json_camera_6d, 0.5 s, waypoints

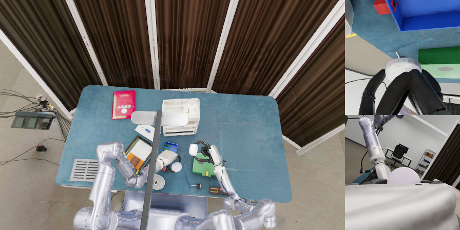R 120 185 1120, -99 -12 -6, 12 -99 1, 58, tips -17 90 124, -32 134 145, -31 74 86, -43 74 67, -58 71 57. L 19 293 1224, 61 69 38, 51 -71 49, 58, tips 24 88 127, 45 133 145, 34 77 77, 47 83 63, 62 81 51. Camera 1320, 1 -45 -89
{"right": {"position": [0.120, 0.185, 1.120], "rotation": [0.061, -0.005, -0.998, 0.124, -0.992, 0.012], "gripper": 0.058, "thumb": [-0.017, 0.090, 0.124], "index": [-0.032, 0.134, 0.145], "middle": [-0.031, 0.074, 0.086], "ring": [-0.043, 0.074, 0.067], "little": [-0.058, 0.071, 0.057]}, "left": {"position": [0.019, 0.293, 1.224], "rotation": [-0.612, 0.101, 0.784, 0.506, -0.712, 0.487], "gripper": 0.058, "thumb": [0.024, 0.088, 0.127], "index": [0.045, 0.133, 0.145], "middle": [0.034, 0.077, 0.077], "ring": [0.047, 0.083, 0.063], "little": [0.062, 0.081, 0.051]}}

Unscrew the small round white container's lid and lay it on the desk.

{"right": {"position": [0.120, 0.185, 1.121], "rotation": [0.062, -0.005, -0.998, 0.123, -0.992, 0.013], "gripper": 0.014, "thumb": [-0.017, 0.090, 0.124], "index": [-0.032, 0.134, 0.145], "middle": [-0.031, 0.074, 0.086], "ring": [-0.043, 0.074, 0.067], "little": [-0.058, 0.071, 0.057]}, "left": {"position": [0.037, 0.318, 1.249], "rotation": [-0.625, -0.195, 0.756, 0.652, -0.663, 0.368], "gripper": 0.014, "thumb": [0.024, 0.088, 0.128], "index": [0.045, 0.132, 0.145], "middle": [0.034, 0.077, 0.077], "ring": [0.047, 0.083, 0.063], "little": [0.062, 0.081, 0.051]}}
